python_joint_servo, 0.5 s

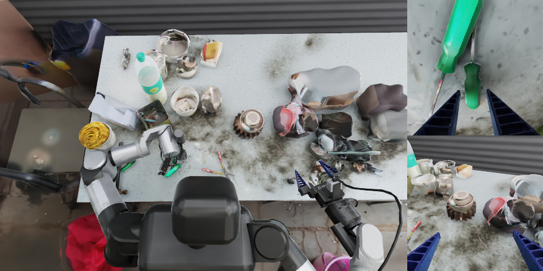R joints 75 -51 -52 -124 11 -42 -10, 242 -427 258, 90 34 -27, 36 -93 2, 103. L joints -65 49 -61 -106 69 87 -135, 351 122 25, 0 1 -100, 42 91 1, 39. Camera 52 -25 1171, 33 1 -94, 0 -100 -1
right.servo_j([1.313, -0.882, -0.909, -2.164, 0.197, -0.729, -0.166])
right.gripper.move(0.103)
left.servo_j([-1.132, 0.861, -1.061, -1.857, 1.206, 1.514, -2.359])
left.gripper.move(0.039)

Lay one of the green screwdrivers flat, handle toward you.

left.servo_j([-1.118, 0.856, -1.070, -1.844, 1.192, 1.495, -2.349])
left.gripper.move(0.000)
